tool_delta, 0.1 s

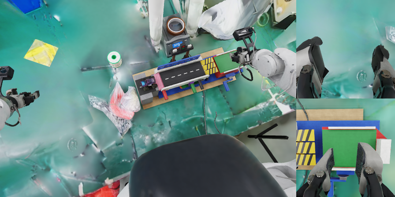R 394 876 407, -21 82 53, 95 4 32, 32. L -457 760 187, -3 87 50, 100 -1 8, 66. Camera 1044, 0 98 22, 100 0 0

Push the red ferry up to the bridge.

R488526498498507500501 L500500500500500500499
